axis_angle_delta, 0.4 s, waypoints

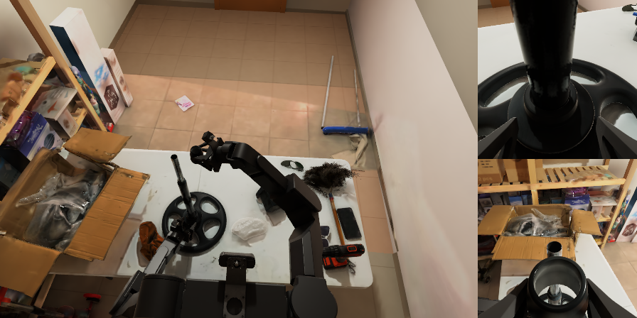R 453 162 663, 21 91 -35, 98 -21 2, 46. L 425 258 101, 87 -32 -37, -35 -94 0, 67. Camera -103 -7 1474, 56 2 -83, 6 -100 1

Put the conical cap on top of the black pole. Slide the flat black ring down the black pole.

right position: 0.9 4.3 -0.2; rotation: -0.48 0.84 0.27 0.8; gripper: 0.0
left position: -3.0 1.3 2.1; rotation: -0.48 -0.88 0.03 0.9; gripper: 7.5
